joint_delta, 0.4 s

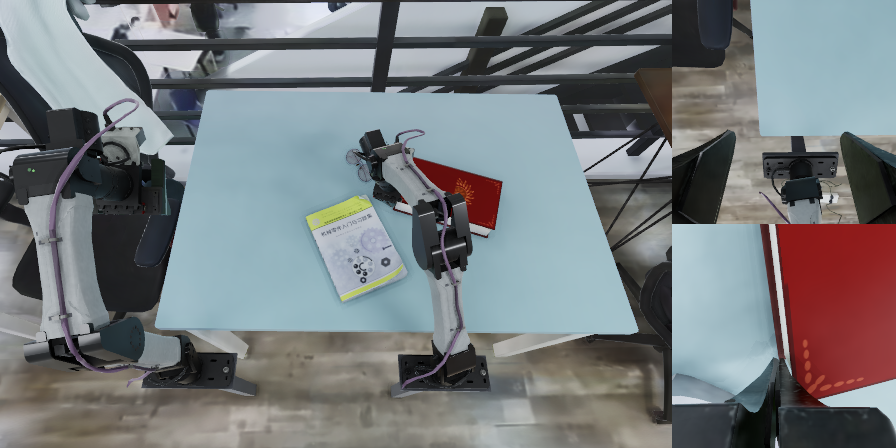R joints 19 132 109 -57 25 39, 450 -201 28, 27 -35 -90, -41 -89 22, 0. L joints 11 85 109 -88 6 10, 269 341 300, 45 -2 -89, -1 -100 1, 87. Camera -97 -36 957, 46 0 -89, 1 -100 1

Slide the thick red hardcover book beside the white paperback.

R449432390552515488500
